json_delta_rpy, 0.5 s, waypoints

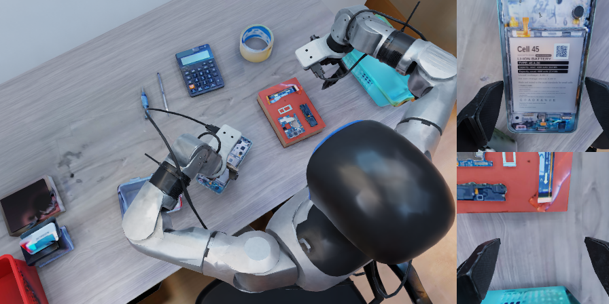R 292 -249 97, 3 21 -98, 99 -14 0, 82. L 223 81 53, 6 -21 -98, -89 -45 4, 74. Camera 47 167 791, 26 -16 -95, -54 -84 0

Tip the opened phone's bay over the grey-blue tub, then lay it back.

{"right": {"position": {"x": -0.3, "y": -0.5, "z": -0.1}, "rotation": {"roll": 0.0, "pitch": -0.1, "yaw": 0.4}, "grip": 1.00}, "left": {"position": {"x": 34.6, "y": 72.8, "z": 20.0}, "rotation": {"roll": -0.6, "pitch": -2.3, "yaw": -3.9}, "grip": 0.68}}
